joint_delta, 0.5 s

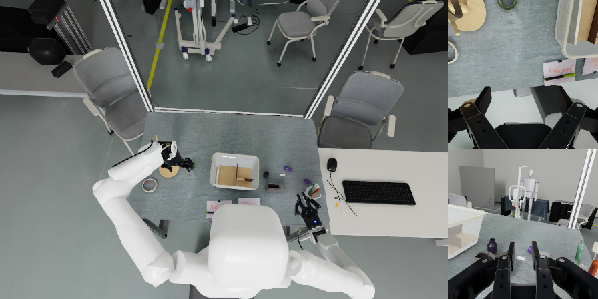R joints 15 -52 29 -87 46 3 -39, 339 -392 148, 97 25 -4, 25 -96 10, 27. L joints -90 44 -94 -89 27 36 -74, 419 224 276, -6 -15 -99, -8 -98 16, 88. Camera -19 35 1291, 48 -2 -88, 0 -100 2

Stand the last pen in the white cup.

R454482548430605463650501 L500500500500500500500501
